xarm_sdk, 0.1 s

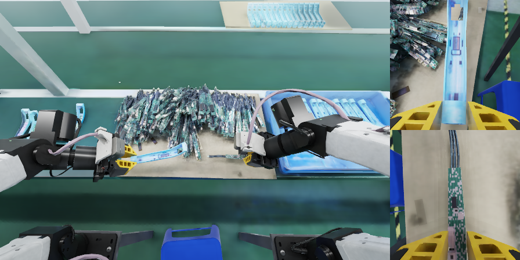R 249 -159 50, 8 49 -87, 100 -8 5, 14. L 215 178 105, 18 -81 -56, -98 -22 1, 20. Camera 57 -1 559, 49 1 -87, 2 -100 -1
right.set_servo_cartesian([248.5, -158.7, 49.8, 177.0, -29.5, 87.1])
right.set_gripper_position(129)
left.set_servo_cartesian([214.6, 178.4, 105.3, 179.2, -55.8, -76.7])
left.set_gripper_position(183)

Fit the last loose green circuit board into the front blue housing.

right.set_servo_cartesian([254.7, -154.8, 59.7, 175.4, -30.6, 87.9])
right.set_gripper_position(0)
left.set_servo_cartesian([214.6, 178.3, 105.5, 179.3, -55.9, -76.8])
left.set_gripper_position(74)
